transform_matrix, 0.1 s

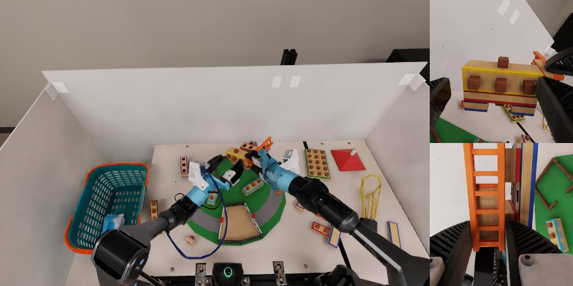R 342 -50 282, 74 50 -45, -27 -38 -88, 31. L 363 20 248, 73 -67 10, -61 -59 53, 91. Camera -80 70 905, 63 0 -78, -2 -100 -1
right matrix: 0.610 -0.272 0.744 0.342 -0.778 -0.382 0.498 -0.050 0.149 -0.883 -0.445 0.282; gripper: 0.031
left matrix: 0.298 -0.613 0.732 0.363 0.449 -0.586 -0.674 0.020 0.842 0.529 0.100 0.248; gripper: 0.091

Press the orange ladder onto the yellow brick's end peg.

right matrix: 0.611 -0.262 0.747 0.345 -0.774 -0.397 0.493 -0.049 0.167 -0.880 -0.445 0.282; gripper: 0.000
left matrix: 0.279 -0.556 0.783 0.368 0.626 -0.513 -0.588 0.020 0.728 0.654 0.205 0.280
